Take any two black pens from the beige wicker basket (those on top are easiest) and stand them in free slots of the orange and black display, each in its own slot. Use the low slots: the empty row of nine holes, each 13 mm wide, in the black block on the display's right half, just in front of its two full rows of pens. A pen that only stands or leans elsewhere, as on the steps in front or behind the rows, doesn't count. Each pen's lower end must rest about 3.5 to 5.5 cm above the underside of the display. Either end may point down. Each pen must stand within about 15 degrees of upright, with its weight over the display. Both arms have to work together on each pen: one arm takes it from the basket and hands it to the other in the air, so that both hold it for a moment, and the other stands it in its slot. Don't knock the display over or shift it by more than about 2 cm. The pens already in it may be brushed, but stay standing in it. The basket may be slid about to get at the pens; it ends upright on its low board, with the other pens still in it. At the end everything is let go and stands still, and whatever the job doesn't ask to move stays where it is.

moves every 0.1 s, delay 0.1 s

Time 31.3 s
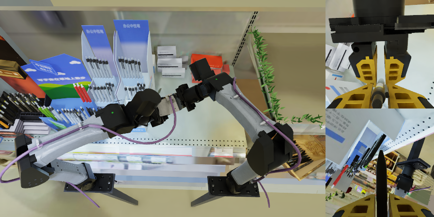C561 R500677348423563498537542417009 L501666343557558558536545418011

L504492500500501498491
L504493500
L504493500
L504493500
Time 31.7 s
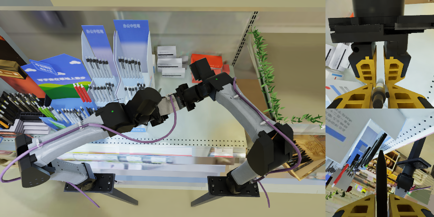C561 R500676348422563498537543417009 L501665343557559557536544418011

L504493501
R501500500500501500518 L504493500
R502500500500501500518 L504494500501501497491
R507495501502502500514 L503494500
R512490501505503501500 L498502500
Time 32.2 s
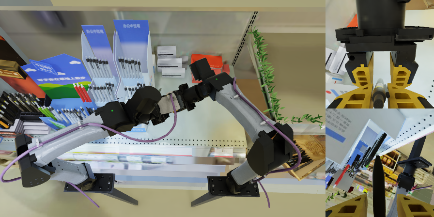C561 R500676348422563498535541416026 L503662343561555557537543418011

R527489498509504503500 L494508499499499503491
R542489495513506505500 L494509499499499504491
R550515488517502507500 L487508496496498503491
R547538482520496508500 L480508495493497503491
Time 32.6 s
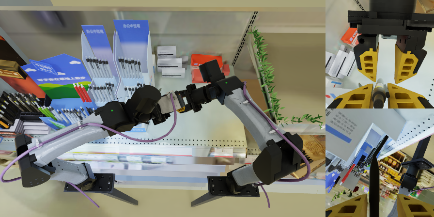C561 R511674347421560509526548416026 L504662343562555556536543417011

R540559478522491508500 L462508487485496502491
R535564480525489509500 L447505479478495500491
R534560482529490509500 L426502475472490498491
R535555483533492508500 L416506470468487498491
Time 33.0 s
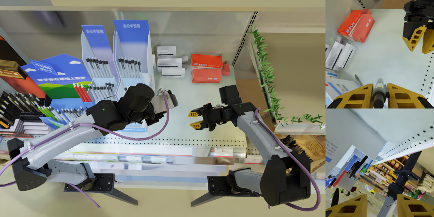C561 R525699337418555513525556421026 L492660340561561551540532414011

R543548487537498505500 L410513470468483500491
R549545490540504502500 L409518471468481502491
R560531500543512495500 L410521474471477503491
R566520507544516489500 L410521476474475504491
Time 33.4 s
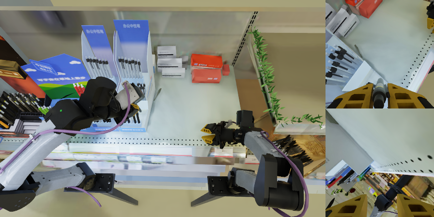C561 R542717332420548535514573433026 L464658338552570549559512420011

R573506515542517479500 L412517477480472504491
R576501516538517473500 L413513478483470504491
R577500511529515468494 L415509478488469505491
R578502508522514466494 L417507480490469506491
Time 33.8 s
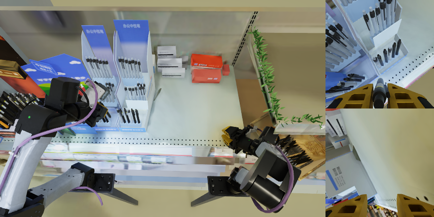C561 R569719336446546570515588455024 L434660338530578556585505448011

R580506504514512464495 L420507481493469507491
R586508503508511462500 L423506482494470508491
R590511500502510461500 L425505484496472508491
R591514496498509461500 L426503487498473507491
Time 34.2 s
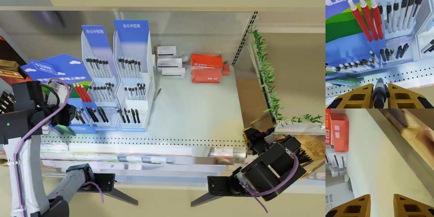C561 R594721337474552582532584457019 L405661336499580560598512487011

R591517493494508462500 L426502491501476506491
R592518490492507462500 L427500497503479507491
R593518488489507463495 L424501503505482506491
R595518486487507463495 L423503506507485505491
